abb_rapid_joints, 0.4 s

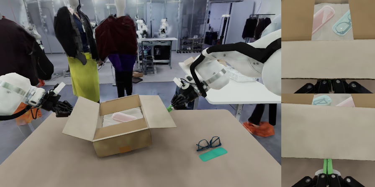R joints 2 27 5 -95 53 107 -117, 622 -147 118, -16 79 -59, 98 20 0, 0. L joints -21 5 34 -126 -64 110 128, 551 333 134, 17 -79 -58, -98 -21 -1, 0. Camera -103 -29 558, 90 4 -43, 3 -100 -3
T_ROB_R: MoveAbsJ [1.8,26.7,5.2,-95.2,53.2,106.6,-116.9], vmax, fine, tool0;
T_ROB_R: g_MoveTo 0.0;
T_ROB_L: MoveAbsJ [-21.0,5.0,33.6,-125.6,-63.7,110.0,128.4], vmax, fine, tool0;
T_ROB_L: g_MoveTo 0.0;

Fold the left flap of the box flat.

T_ROB_R: MoveAbsJ [4.3,22.9,6.9,-94.0,53.0,106.3,-110.3], vmax, fine, tool0;
T_ROB_L: MoveAbsJ [-24.5,0.4,31.2,-123.8,-61.5,112.8,119.6], vmax, fine, tool0;
T_ROB_L: g_MoveTo 0.4;
